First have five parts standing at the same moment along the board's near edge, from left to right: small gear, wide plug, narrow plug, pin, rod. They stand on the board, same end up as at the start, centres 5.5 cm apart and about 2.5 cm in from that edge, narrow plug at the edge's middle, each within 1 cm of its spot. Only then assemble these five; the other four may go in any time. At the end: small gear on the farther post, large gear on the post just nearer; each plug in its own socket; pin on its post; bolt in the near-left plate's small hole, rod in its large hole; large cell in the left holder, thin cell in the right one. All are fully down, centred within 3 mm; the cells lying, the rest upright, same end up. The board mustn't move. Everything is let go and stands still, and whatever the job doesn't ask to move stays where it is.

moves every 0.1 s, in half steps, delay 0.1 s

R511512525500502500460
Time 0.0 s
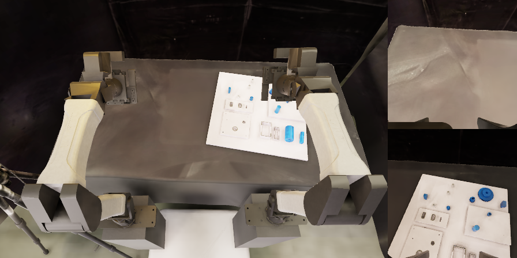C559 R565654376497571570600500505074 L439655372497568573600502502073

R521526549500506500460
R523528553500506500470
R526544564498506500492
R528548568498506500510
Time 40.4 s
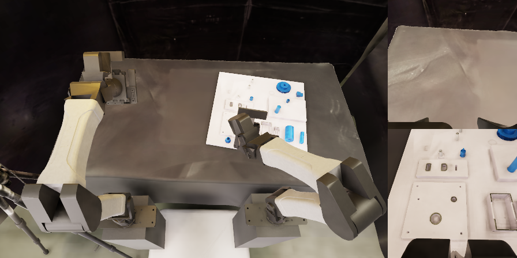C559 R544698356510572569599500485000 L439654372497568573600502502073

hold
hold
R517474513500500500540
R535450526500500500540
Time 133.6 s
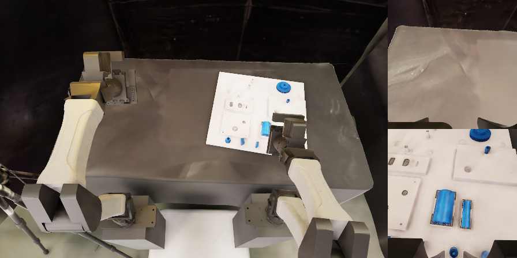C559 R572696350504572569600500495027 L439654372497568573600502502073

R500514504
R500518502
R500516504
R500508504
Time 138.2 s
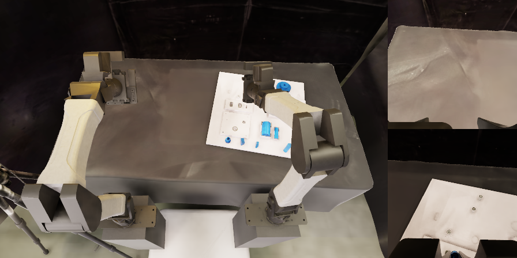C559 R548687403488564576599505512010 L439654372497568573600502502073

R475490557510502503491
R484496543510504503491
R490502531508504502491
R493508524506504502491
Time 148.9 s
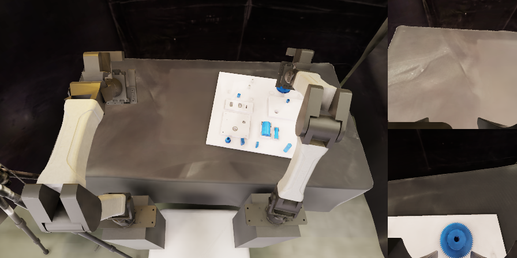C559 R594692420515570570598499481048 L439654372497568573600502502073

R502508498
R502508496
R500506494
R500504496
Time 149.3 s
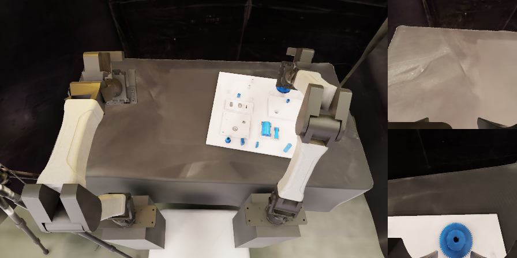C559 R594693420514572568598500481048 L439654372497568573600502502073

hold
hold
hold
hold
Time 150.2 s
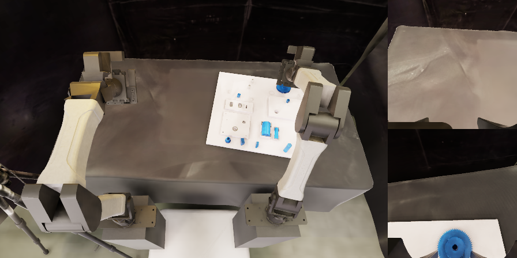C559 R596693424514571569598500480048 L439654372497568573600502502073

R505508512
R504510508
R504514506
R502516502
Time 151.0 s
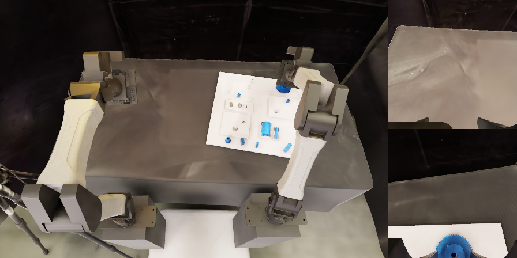C559 R596697426514572568598500480048 L439654372497568573600502502073

R502506502
R502506502
R502506502
R500508500
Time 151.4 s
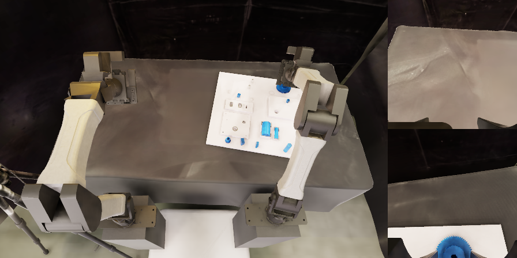C559 R596696426514571569598500480048 L439654372497568573600502502073

R500510496
R500508496
R500504498
hold
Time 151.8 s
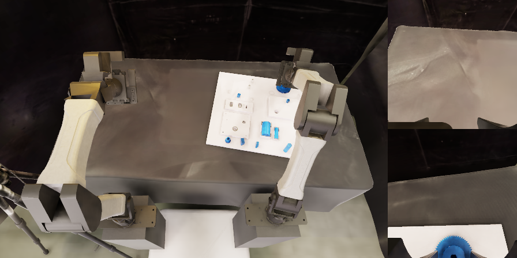C559 R597697426514571569598500481048 L439654372497568573600502502073

hold
hold
R500500500500500500460
R500500500500500500460
R500500500500500500465
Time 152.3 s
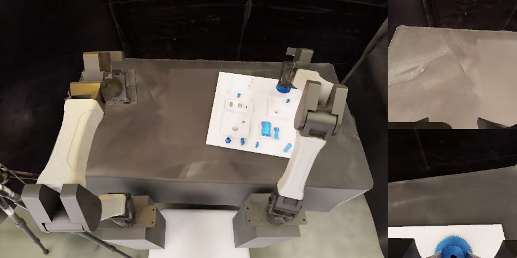C559 R597697426514571569598500481033 L439654372497568573600502502073

R500502498498500500471
R500500498498500500471
R498500498498500500471
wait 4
R498484498
R496466498
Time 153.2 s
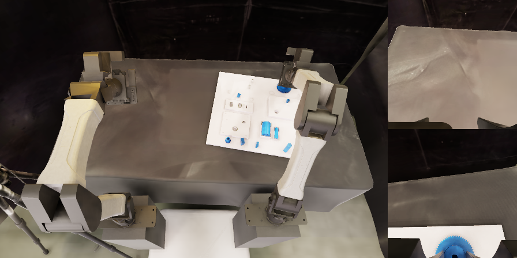C559 R597697426514571569598500481030 L439654372497568573600502502073

R498444498
R498424502
R472414504506492498490
R444410505510486499490
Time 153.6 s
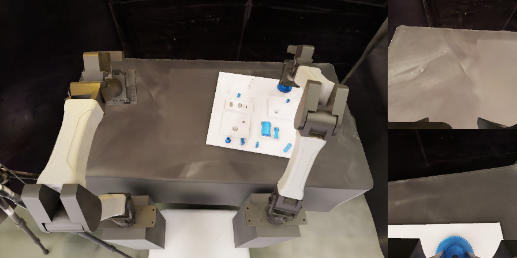C559 R596695426513573567598500481030 L439654372497568573600502502073

R446422501510486499490
R424424504512482499490
R414430505514480499490
R408436503514478501490
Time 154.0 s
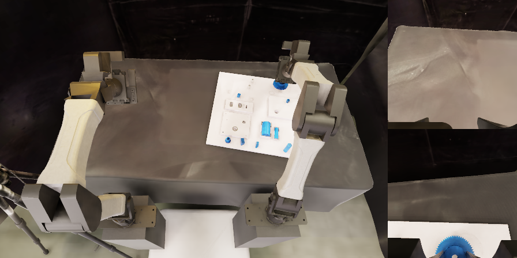C559 R589690426509573567599499487030 L439654372497568573600502502073

R400446498512478501490
R398454498512478501490
R402460498512478501490
R410464499514482501490
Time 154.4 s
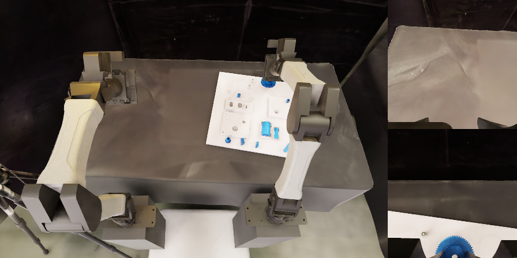C559 R575688426502573568600499498030 L439654372497568573600502502073

R424464504516486501490
R439460509518490501490
R449454513518492501490
R459452514520496501490
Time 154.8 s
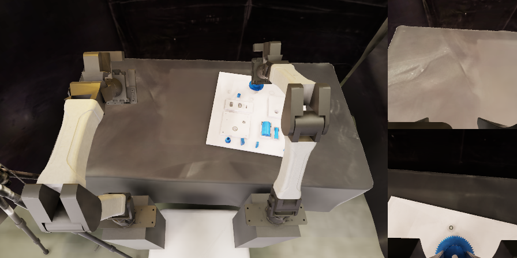C559 R563691424496574567600500507030 L439654372497568573600502502073

R465456512518496501490
R473456511518498503490
R483460511516500503490
R489466511516502503490
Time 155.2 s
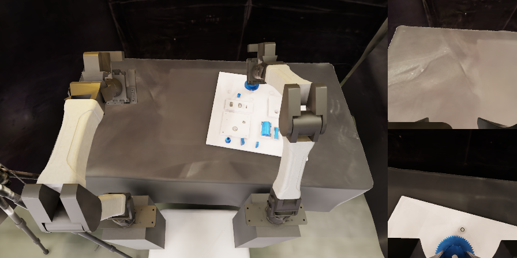C559 R559691424494573568600499510030 L439654372497568573600502502073

R491470512516502503490
R491476510516502503490
R491476512514502503490
R491472512514502503490
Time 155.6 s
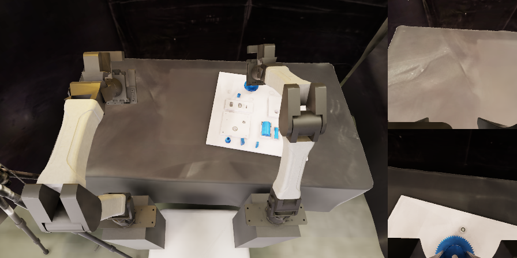C559 R559693424494572569600499510030 L439654372497568573600502502073

R491470512514502503490
R491470510512502503490
R491470510512502503490
R491470510512502503490
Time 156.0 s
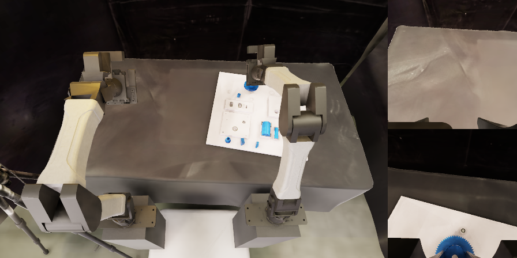C559 R559693425494572569600499510030 L439654372497568573600502502073

R491470510512502503490
R492470508510502501490
R494470506510500501490
R496472506508500500490
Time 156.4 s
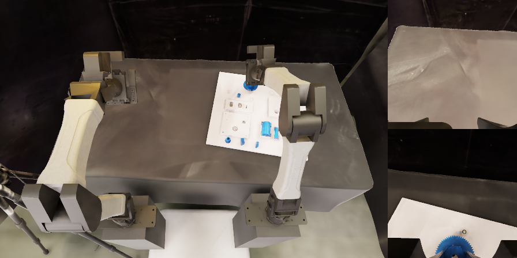C559 R558692425493571570600500509030 L439654372497568573600502502073

R500480504506500500490
R502492502
R502504498
R502508496
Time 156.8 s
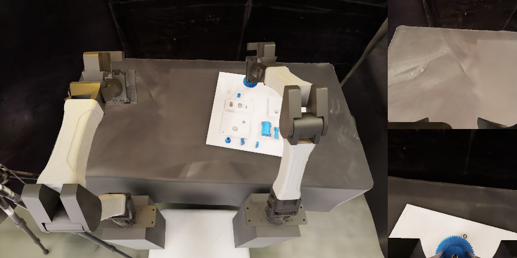C559 R557688426493567573600500510030 L439654372497568573600502502073

R502508498
R502508498
R502506498
R502506496
R502506498
R502506498
R502506498
R502506498
R502506498
R500506498
R500506498
R500504500
hold
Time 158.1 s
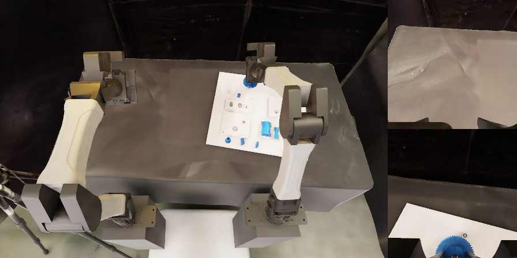C559 R557688426493568573600500510030 L439654372497568573600502502073

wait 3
R500508500
R500514500498500500490
R500520500
R500526500496500500490
R500532498
R500530500494500500490
R500526500
R500524500
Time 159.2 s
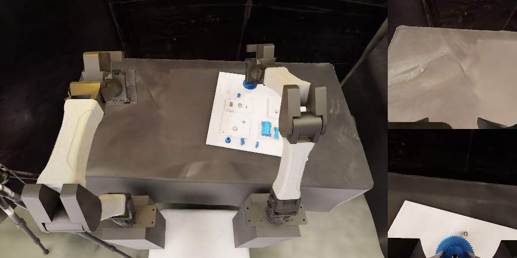C559 R557691425493570571600500510030 L439654372497568573600502502073

R500520500
R500518500498500500490
R500520500
R500522500
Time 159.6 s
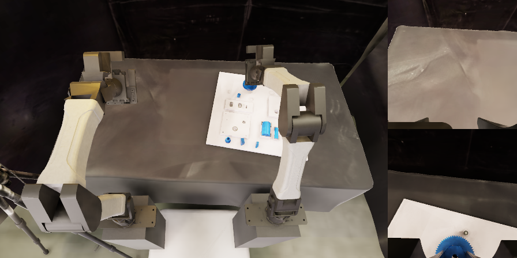C559 R557692425493570571600500510030 L439654372497568573600502502073

R500524500496500500490
R500524500
R500526500
R500528500
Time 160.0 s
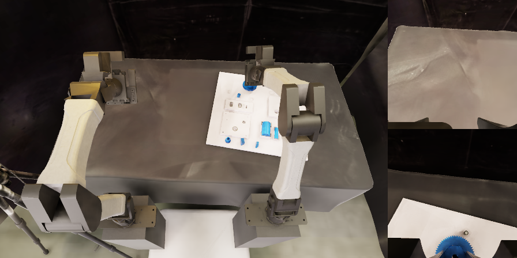C559 R557693425493571571600500510030 L439654372497568573600502502073

R500528498
R500528498494500500490
R500526498
R500526498
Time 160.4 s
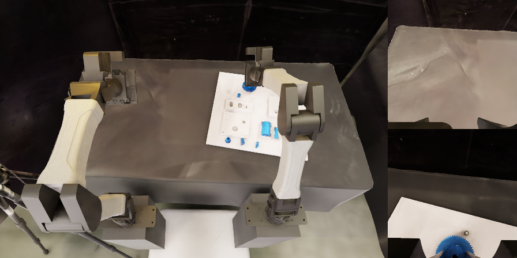C559 R557695426493571570600500509030 L439654372497568573600502502073

R500524498
R500520498
R500518498
R500516498
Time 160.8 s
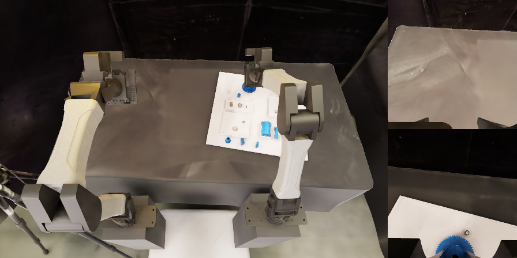C559 R557696426493572570600500509030 L439654372497568573600502502073

R500516498
R500514498
R500510498
R500508498
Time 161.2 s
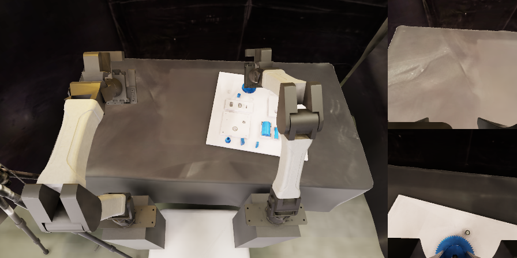C559 R557697426493572569600500509030 L439654372497568573600502502073

R500508498
R500508498
R498508498
R500506498
R500506498
R500500500
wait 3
R502500500500500500517
R502500500500500500517
R500500500500500500516
R498496500
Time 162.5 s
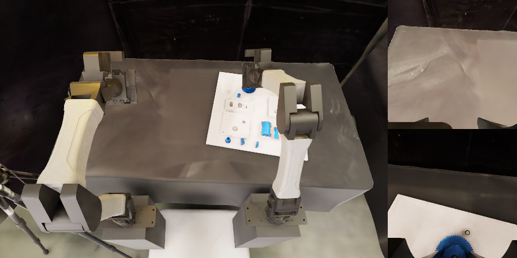C559 R557698426494572569600500509046 L439654372497568573600502502073

R500494500
R500494500
R500494500
R498494500
R502480498
R504466498
R504452498
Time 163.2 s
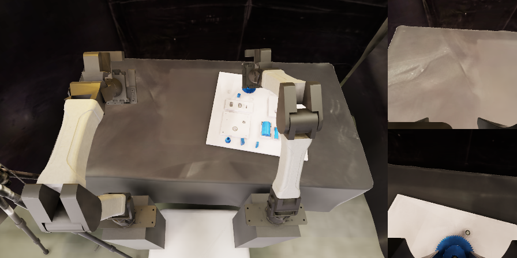C559 R557698425494573568600500509045 L439654372497568573600502502073

R502436500
R502420504
R501406510510500501500
R491404483512500501500
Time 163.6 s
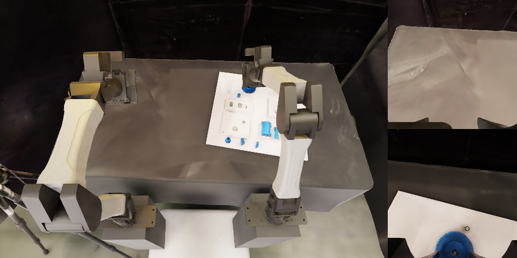C559 R558696424494576565600500509045 L439654372497568573600502502073

R480404457512500501500
R479414451514500501500
R471430438512500503500
R468448432510500503500
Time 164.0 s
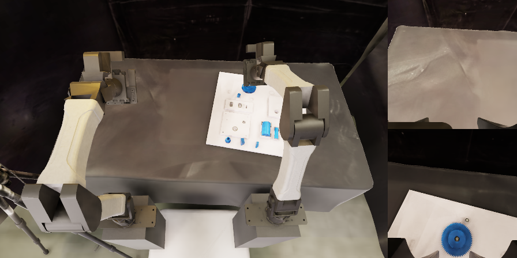C559 R556688419493575566599500510045 L439654372497568573600502502073

R468458422508502502500
R477458447512504501500
R477452449516504501486
R477452445516504503486
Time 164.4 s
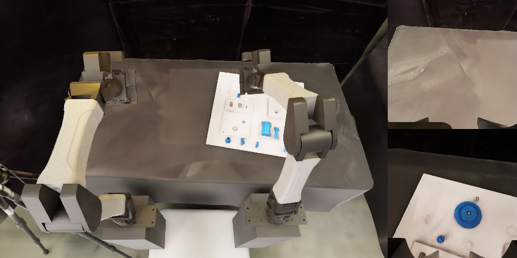C559 R551687406492576564599500512041 L439654372497568573600502502073

R474456430514504503493
R477454453516504503508
R477458453516504503500
R477466445516506503500
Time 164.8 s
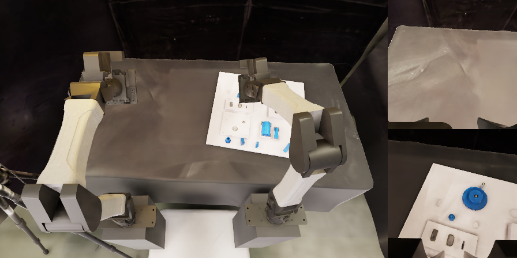C559 R547684395492576564599500512029 L439654372497568573600502502073

R474472426514506503500
R477468449514504505500
R477466453516504505500
R479474447514506505500
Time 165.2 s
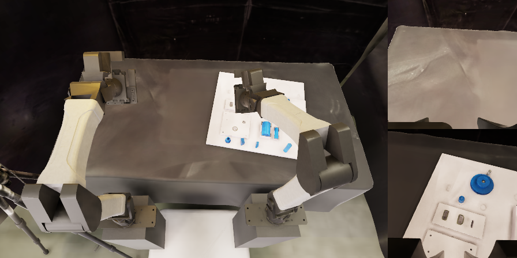C559 R543684384492575565599499513029 L439654372497568573600502502073

R474484424512506503500
R477482443512506505500
R479486445510506505500
R481492441510508505500
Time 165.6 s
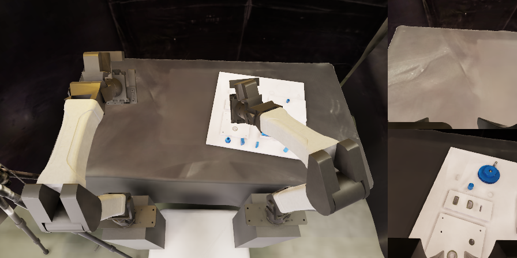C559 R538683373491574566599499514029 L439654372497568573600502502073

R478502425508508502500
R481498439508506504500
R487504451508508504500
R492510461508510504500
